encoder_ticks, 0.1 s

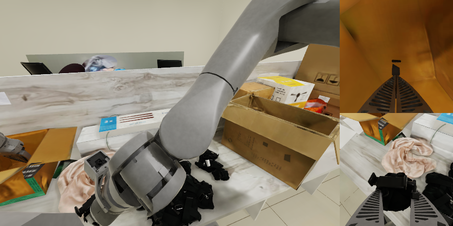R joints 34 0 -115 -140 145 11 -52, -10 219 164, 31 48 -82, 84 -54 0, 74. L joints -32 73 157 -49 88 -34 33, 236 716 73, 40 4 -92, -11 99 0, 0. Base. Camera -241 24 586, 89 1 -46, 1 -100 0
2436,2048,742,453,3703,2169,1456,74,1679,2874,3836,1491,3045,1656,2429,0,0,0,2048

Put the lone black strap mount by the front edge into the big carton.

2467,2020,725,428,3717,2173,1483,36,1643,2880,3846,1480,3061,1639,2429,0,0,0,2048
